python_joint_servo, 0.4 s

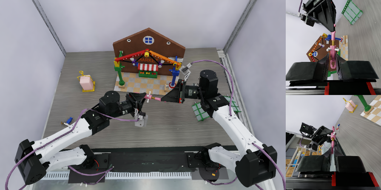R joints 16 62 48 -6 -59 39, 220 -77 275, 22 96 -18, 50 -27 -82, 5. L joints -50 60 43 2 15 70, 235 11 261, 40 -88 -24, -46 3 -89, 20. Camera -162 7 966, 50 1 -87, -1 -100 -2
right.servo_j([0.283, 1.079, 0.844, -0.109, -1.029, 0.682])
right.gripper.move(0.005)
left.servo_j([-0.880, 1.046, 0.758, 0.037, 0.267, 1.228])
left.gripper.move(0.020)

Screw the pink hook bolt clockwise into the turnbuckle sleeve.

right.servo_j([0.308, 1.054, 0.870, -0.165, -0.992, 0.475])
right.gripper.move(0.000)
left.servo_j([-0.880, 1.046, 0.758, 0.036, 0.269, 1.229])
left.gripper.move(0.000)
